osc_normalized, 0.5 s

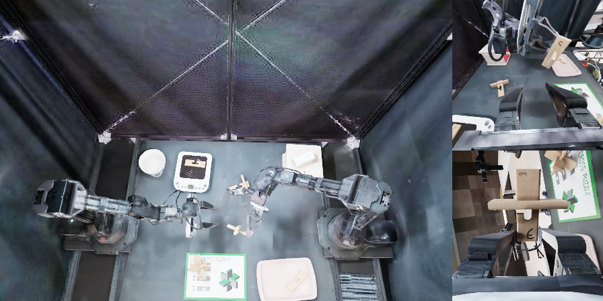R -41 -75 205, -85 41 -34, 30 -18 -94, 27. L 24 43 172, 4 -95 -32, -100 -4 0, 49. Camera -222 7 1257, 43 0 -90, 2 -100 1

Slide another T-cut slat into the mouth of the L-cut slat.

[-0.065, -0.081, -0.004, -0.117, -0.245, -0.256, 1.00, 0.249, -0.084, -0.159, 0.336, 0.031, 0.128, -0.53]
